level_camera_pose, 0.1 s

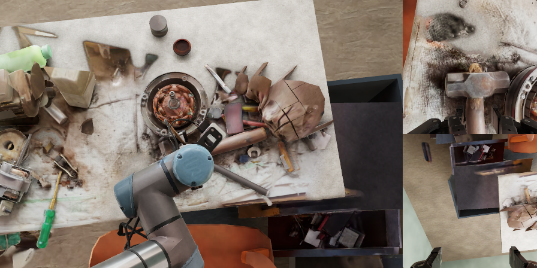R 496 843 74, 3 88 48, -100 0 6, 88. L -35 1211 185, -6 98 20, -29 -21 93, 41. Camera 1276, 0 98 20, 100 0 0
R624711269503588548400500506088 L491803296494598520471479593041

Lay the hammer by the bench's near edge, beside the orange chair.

L491806297493598520471479593042
